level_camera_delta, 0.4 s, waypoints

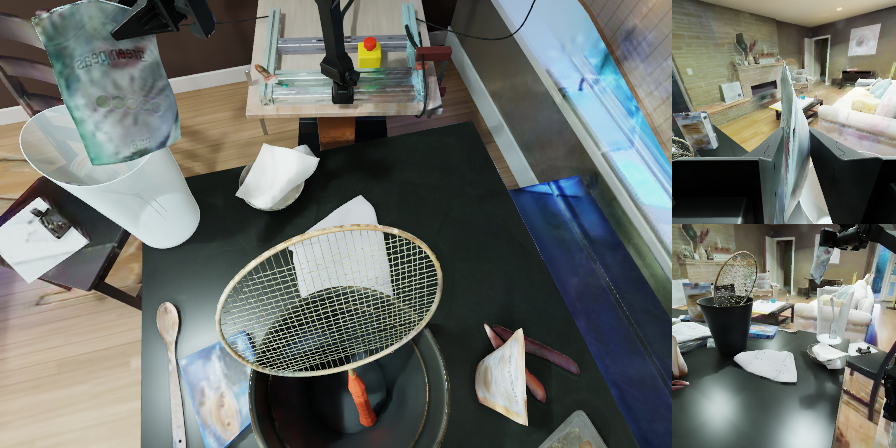R -289 302 427, -57 7 -82, -81 8 58, 19. Camera 834, -2 90 44, 100 2 0

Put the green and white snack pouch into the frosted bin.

R399498544496524500496
